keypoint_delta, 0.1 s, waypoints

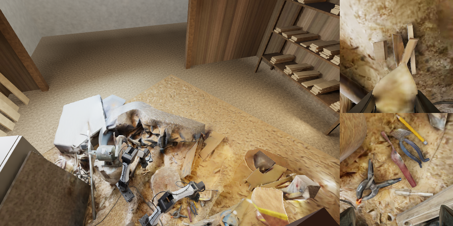R 183 1564 499, 1 100 1, 93 -1 -38, 75. L -275 1723 874, 0 100 0, 53 0 -85, 36. Camera 1662, 0 72 70, 100 0 0

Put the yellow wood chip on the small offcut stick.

R499500499493500500502501497 L500500500497501504503500496
